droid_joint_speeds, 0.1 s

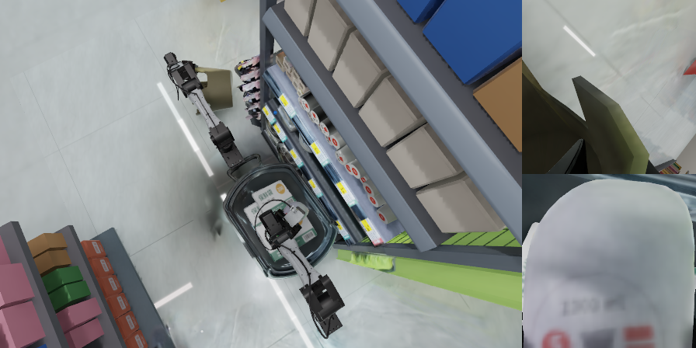R joints 92 108 68 -38 31 69, 74 -25 49, 50 20 -84, 34 -94 -2, 73. L joints 92 179 131 -19 39 -55, 89 977 -207, 62 32 -72, 43 63 65, 26. Camera -72 -36 1316, 11 18 -98, 86 -51 0

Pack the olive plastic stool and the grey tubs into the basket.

[0.07, -0.28, 0.14, -0.37, 0.01, -0.02, 0.67, 0.04, -0.38, -0.47, 0.08, 0.09, 0.31, 1.00]
